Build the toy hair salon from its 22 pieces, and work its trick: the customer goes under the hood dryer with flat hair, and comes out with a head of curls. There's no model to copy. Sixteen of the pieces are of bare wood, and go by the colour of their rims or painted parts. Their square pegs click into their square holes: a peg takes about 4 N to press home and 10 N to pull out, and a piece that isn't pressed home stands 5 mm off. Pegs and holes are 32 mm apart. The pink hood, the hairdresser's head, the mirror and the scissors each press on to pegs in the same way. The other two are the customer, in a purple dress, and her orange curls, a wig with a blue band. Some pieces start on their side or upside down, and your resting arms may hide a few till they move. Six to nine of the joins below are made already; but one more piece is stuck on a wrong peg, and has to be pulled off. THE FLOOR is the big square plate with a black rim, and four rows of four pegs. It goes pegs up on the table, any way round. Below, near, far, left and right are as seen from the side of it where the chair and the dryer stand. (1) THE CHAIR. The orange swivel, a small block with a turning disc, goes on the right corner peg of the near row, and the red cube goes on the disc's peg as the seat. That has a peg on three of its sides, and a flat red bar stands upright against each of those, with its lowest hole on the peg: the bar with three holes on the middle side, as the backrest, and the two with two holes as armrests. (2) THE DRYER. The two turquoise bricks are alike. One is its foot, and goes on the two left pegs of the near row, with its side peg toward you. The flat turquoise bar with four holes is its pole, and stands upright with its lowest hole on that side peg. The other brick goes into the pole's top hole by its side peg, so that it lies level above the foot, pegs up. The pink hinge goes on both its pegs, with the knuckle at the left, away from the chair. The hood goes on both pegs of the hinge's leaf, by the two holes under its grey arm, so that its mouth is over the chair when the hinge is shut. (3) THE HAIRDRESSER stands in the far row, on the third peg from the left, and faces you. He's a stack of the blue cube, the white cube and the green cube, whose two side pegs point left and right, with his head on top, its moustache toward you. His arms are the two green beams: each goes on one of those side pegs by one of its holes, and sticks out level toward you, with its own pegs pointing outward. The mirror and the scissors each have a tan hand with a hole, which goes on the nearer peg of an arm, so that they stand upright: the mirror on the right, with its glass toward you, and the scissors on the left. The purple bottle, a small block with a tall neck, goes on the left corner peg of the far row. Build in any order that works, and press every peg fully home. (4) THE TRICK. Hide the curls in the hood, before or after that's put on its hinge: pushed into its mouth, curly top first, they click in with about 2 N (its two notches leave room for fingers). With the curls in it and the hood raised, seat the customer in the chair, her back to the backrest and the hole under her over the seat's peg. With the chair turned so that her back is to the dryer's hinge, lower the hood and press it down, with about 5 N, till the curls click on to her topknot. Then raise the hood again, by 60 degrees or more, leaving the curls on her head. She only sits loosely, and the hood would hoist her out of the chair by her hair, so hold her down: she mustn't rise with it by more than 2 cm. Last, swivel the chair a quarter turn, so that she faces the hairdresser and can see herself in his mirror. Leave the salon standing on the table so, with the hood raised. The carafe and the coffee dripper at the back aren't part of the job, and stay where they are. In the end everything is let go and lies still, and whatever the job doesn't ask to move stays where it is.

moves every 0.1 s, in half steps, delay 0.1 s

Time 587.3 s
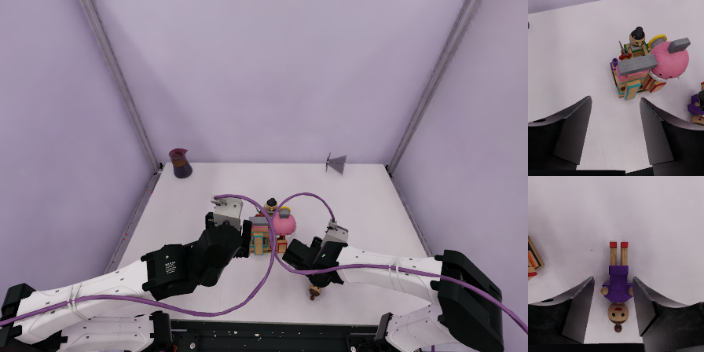C545 R549686336534568565588502453049 L483641340524533591597501474061

R516502496502500489500 L498492499
R516502496502500489500 L498492499
R515502495502500489500 L498492499
R516502496503500488500 L498494499
R516502496503500488500 L498494499
R516502496502500489500 L498496499
R515502495502500489500
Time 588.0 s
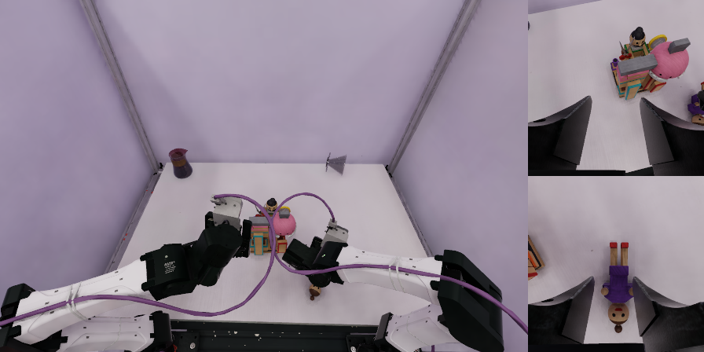C545 R549686337534568565588502453049 L483641339524533591597501474061

R515504495500500488500
R516504493500500488500
R516502493500500488500
R516502493500500488500 L500496500
R516504493500500488500 L500496500
R516502493500500488500 L500496500
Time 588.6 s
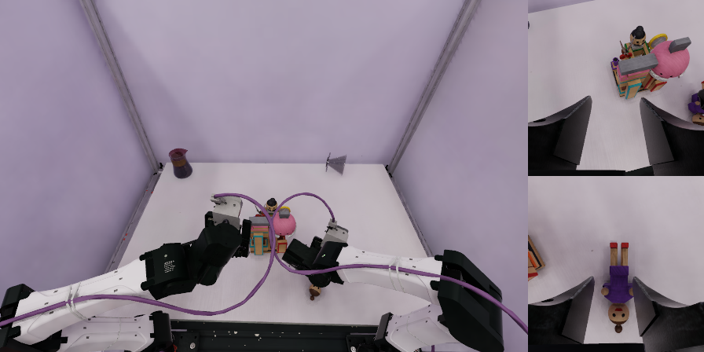C545 R549686337534568565588502453049 L483641340524534591597501474061

R516502493500500488500
R516504493500500488500
R516504493500500488500
R516502493500500488500
R516502493500500488500
R508506502503498495500
R502508513504496500500
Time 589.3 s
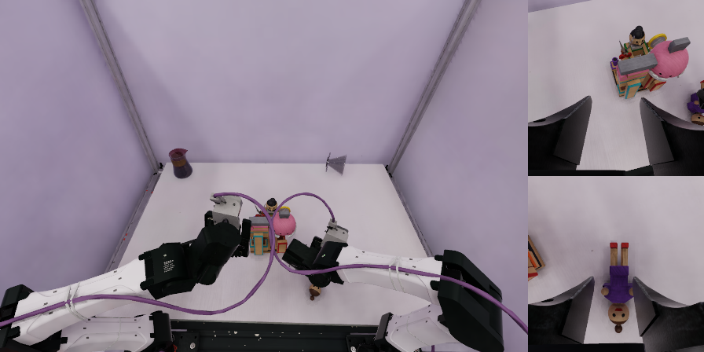C545 R549686337534568566588502453049 L483641340525534591596500473061

R508516514504496498500
R514518512503498495500
R517514507501498494500
R519514504500498493500
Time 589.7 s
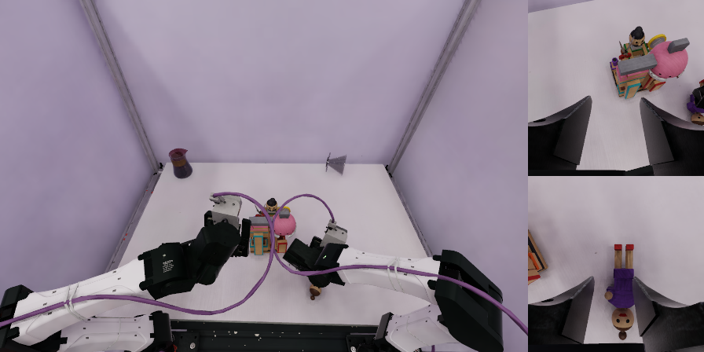C545 R548688339531567567589505454049 L483641339525534591596500473061

R521516500499500490500
R523518500497500489500
R523516497497500489500
R525518496495500488500
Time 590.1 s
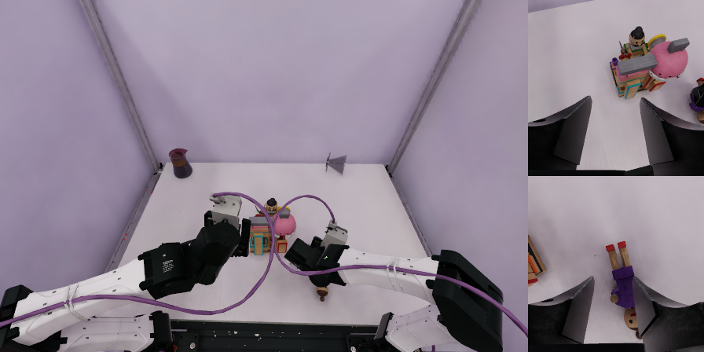C545 R549690339531567568589506454049 L483641339525534591596500473061

R526520494495500488500
R522516494495500488500
R520514493495500488500
R516510493496500491500
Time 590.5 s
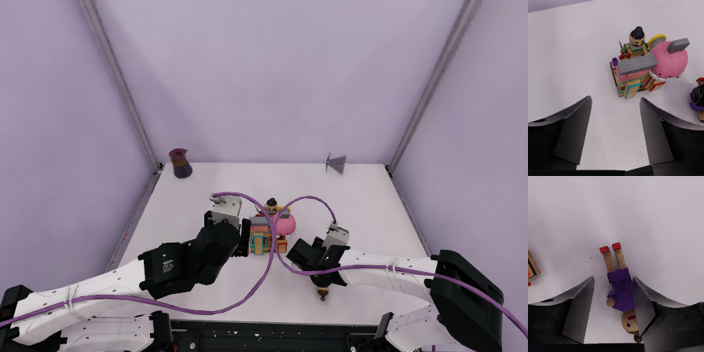C545 R550691340532567567588505453049 L483641339525534591596500473061

R516510493496500491500
R516510493495500488500
R516510493495500488500
R517510491495500488500
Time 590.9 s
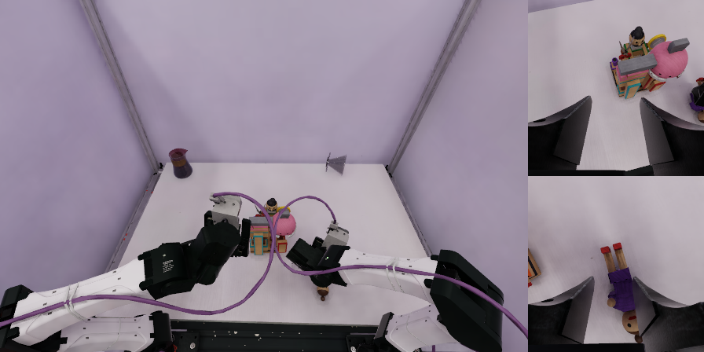C545 R550691340532567568588505453049 L483641339525534591596500473061

R516510493494500490500
R516508493496500491500
R516508493496500491500
R516508493496500491500
R516508493496500491500
R517508491494500490500
R516508493496500491500
R516508493496500491500
R516506493496500491500
R513506494496500491500
R513506494496500491500
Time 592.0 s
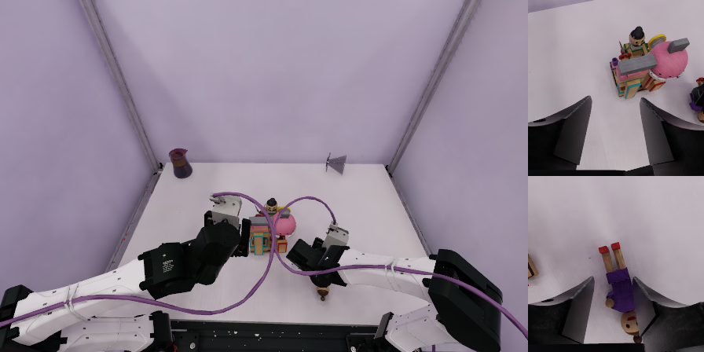C545 R551692340532567567588504453049 L483641339525534591596500473061

R513504494496500491500
R513504494498500492500
R513504494498500492500
R513504494498500492500
R512502495498500492500
R512502495498500492500
R512502495498500492500
R502502501497492494507
R493500505497484498507
R490500506498484499506
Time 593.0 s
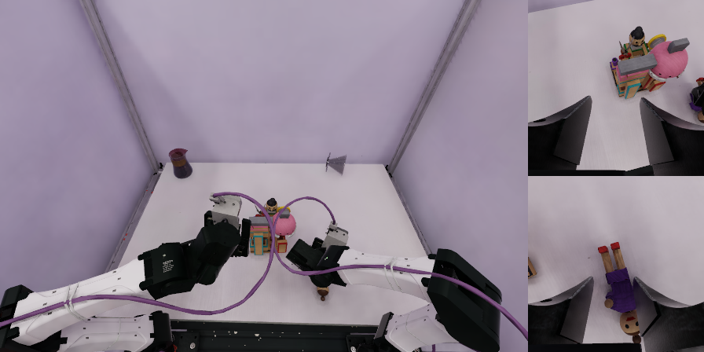C545 R551692340533567567589502455053 L483641339525534591596500473061

R492500507499484502500
R490496506498484503500
R493494505499484506500
R493494505499484506500
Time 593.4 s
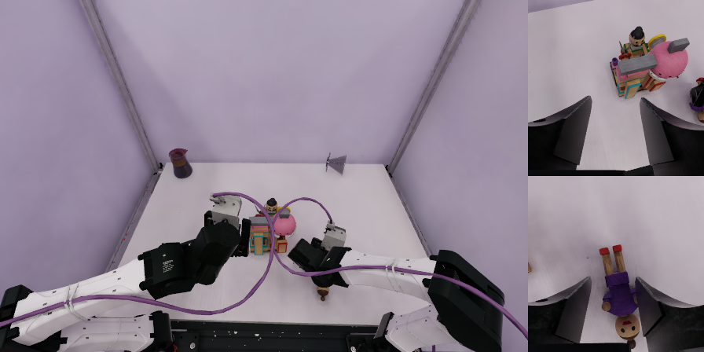C545 R551693340530567568592499460056 L483641339525534591596500473061

R493496505500484504500
R490496506500482504500
R490496506500482504500
R490494506501482505500
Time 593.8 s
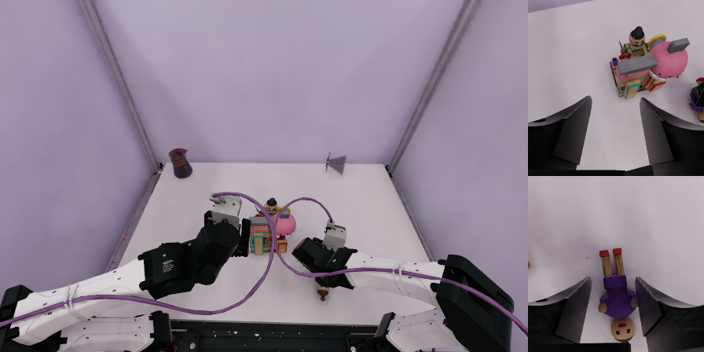C545 R552693341526567569594499466056 L483641339525534591596500473061

R489492507501482505500
R489492507501482505500
R488492509501482505500
R488494509504482505500
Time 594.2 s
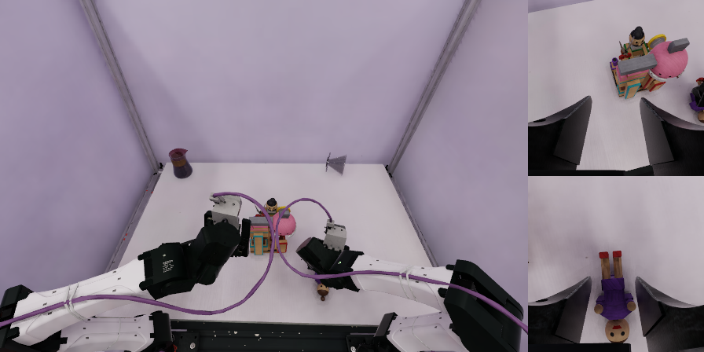C545 R553693341522567571596498473056 L483641339525534591596500473061

R490494506504484505500
R494496503503486506500
R495494501503490506500
R496496502502494508500
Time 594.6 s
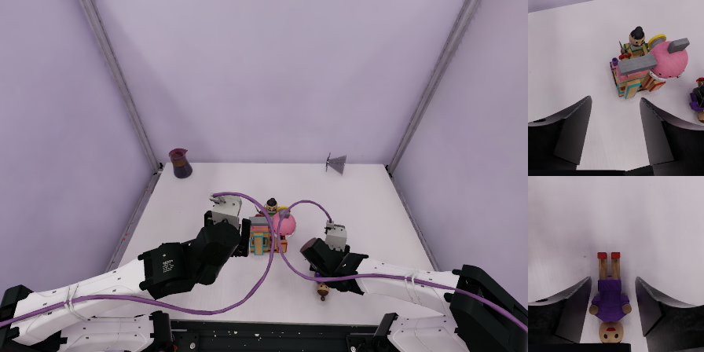C545 R554693341518567572598497478056 L483641339525534591596500473061

R492494502502496508500
R489496503502496508500
R486494504502496508500
R486494504502496508500
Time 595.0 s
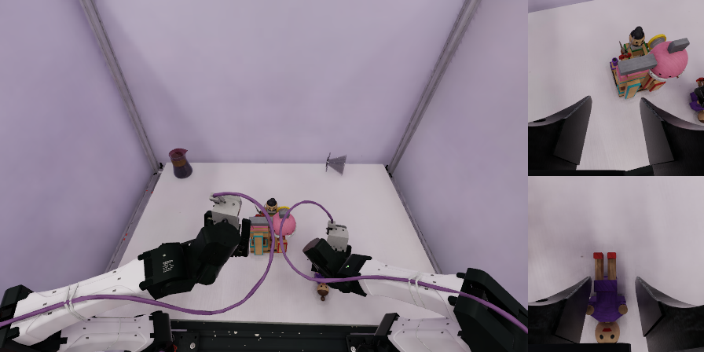C545 R554693341518567572598497479056 L483641339525534591596500473061

R486494504502498508500
R486494504502498508500
R486494504502498508500
R486494504502498508500
R486494504502498508500
R486494504502498508500
R489494503503498506500
R492494502501498505500
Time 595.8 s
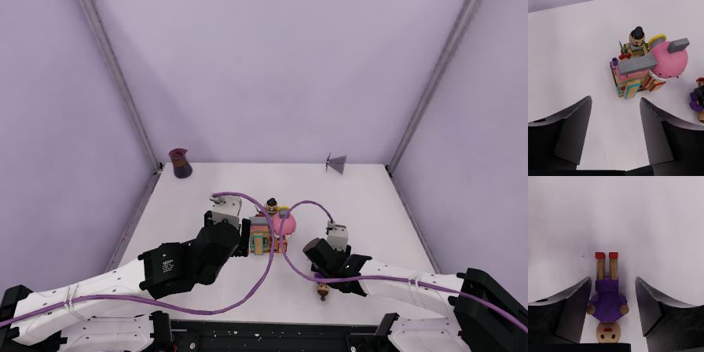C545 R554693341516567573598498480056 L483641339525534591596500473061

R495496501
R496498500
hold
hold
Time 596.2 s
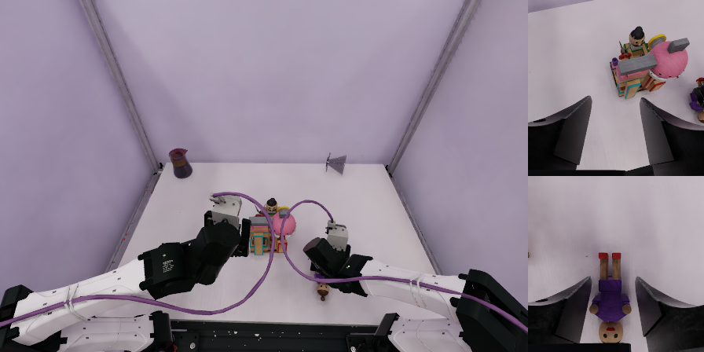C545 R553693341515567573598500480056 L483641339525534591596500473061

R497498501502500501460
R497498501502500501460
R497498501502500501460
R500498500500500500474
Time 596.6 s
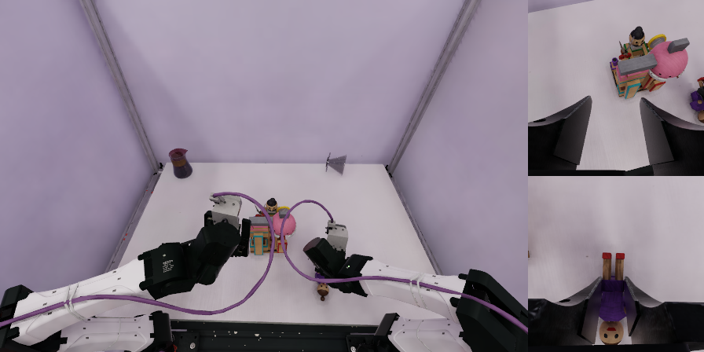C545 R553693341515567573598500480027 L483641339525534591596500473061

R500498500500500500474
R502498501500500500474
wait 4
R500484500
R503470499
R503456502493504508490
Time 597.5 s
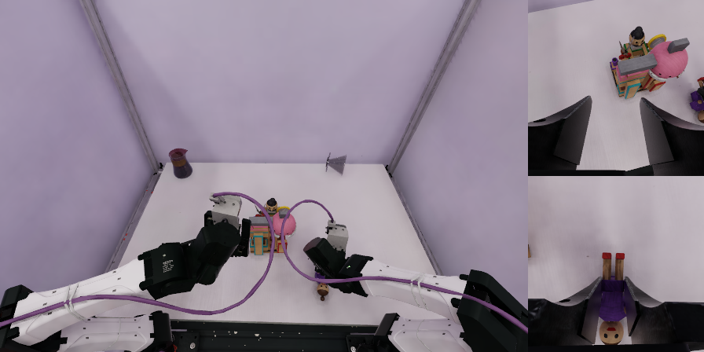C545 R553692341514567573598500481027 L483641339525534591596500473061

R500446507487510515490
R498456515475518532490
R496474514465524545490
R496494511454528552490
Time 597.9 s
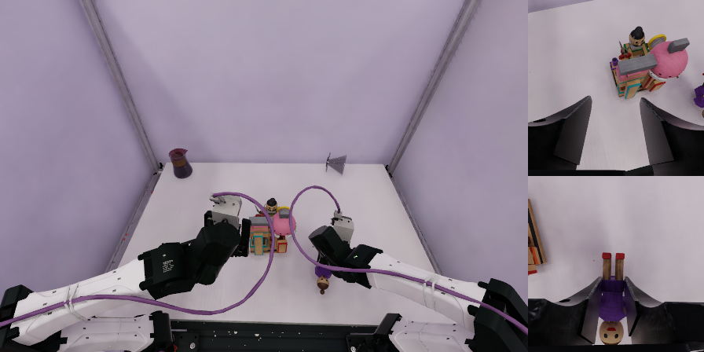C545 R554685344512571569596509475027 L483641339525534591596500473061

R486502508449530556490
R474502508444530558490 L522502506499492497500
R470498508443530559490 L541502512498484496500
R467494509443534559490 L571504520496474495500
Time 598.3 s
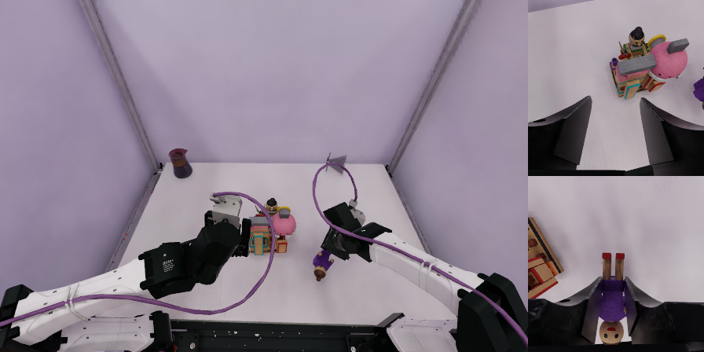C545 R555684349503585552586524455027 L484640340524534591597499475061

R467490509441536558490 L587508525497468498500
R466490506439538557490 L588508523498468499505
R467488504439540557490 L581508524501470503505
R469486501439542557490 L569504521502474504500
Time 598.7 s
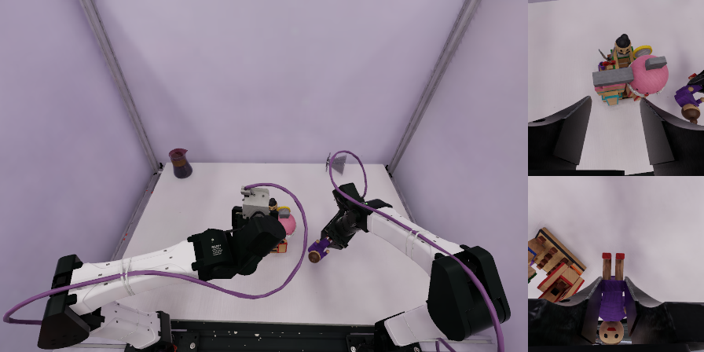C545 R554683354488594531568531433027 L499642345514537592599499486063

R469484498440544556490 L563502518505476503500
R469482498442542552490 L554504515507478504500
R468480500445542551490 L548506516509480505500
R470480499449538549490 L529512521509484505500
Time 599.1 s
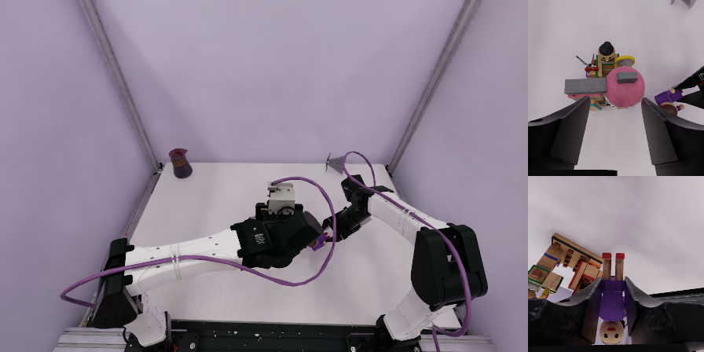C545 R552682357471595514545526415027 L513642348506537593600498495065

R471478497452538547490 L515516527507488504500
R472480496456534544490 L500518528506492506500
R472480496460532542490 L498514531508494502500
R474480497465530537490 L496510528507494504500
